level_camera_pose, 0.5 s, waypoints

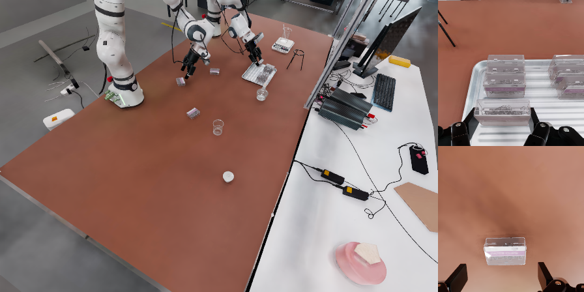R -180 799 1159, -47 87 -18, 37 0 -93, 89. L 362 805 1370, 61 71 -34, -49 0 -87, 67. Camera 860, 6 81 59, 100 -7 0
R455700540453587482537500407089 L590701592561571466451500413067

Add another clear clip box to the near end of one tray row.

R456700540453586481537499407089 L590702592561572466452500413027
